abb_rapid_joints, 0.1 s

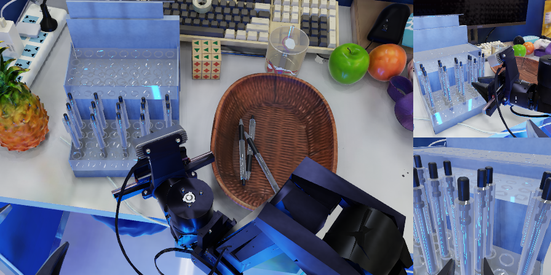R joints 49 130 56 72 26 -1, 411 56 83, 91 40 -7, 40 -92 1, 20. L joints -19 3 1 2 15 2, 216 185 185, 83 -55 -2, -55 -83 -1, 88. Camera -3 -1 724, 55 -5 -83, -4 -100 4
T_ROB_R: MoveAbsJ [49.4,129.8,56.3,71.5,25.6,-0.7], vmax, fine, tool0;
T_ROB_R: g_MoveTo 19.8;
T_ROB_L: MoveAbsJ [-18.8,3.2,1.1,2.3,15.3,1.6], vmax, fine, tool0;
T_ROB_L: g_MoveTo 87.8;

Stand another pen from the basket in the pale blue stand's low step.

T_ROB_R: MoveAbsJ [49.4,129.8,56.0,71.6,25.5,-0.5], vmax, fine, tool0;
T_ROB_R: g_MoveTo 20.8;
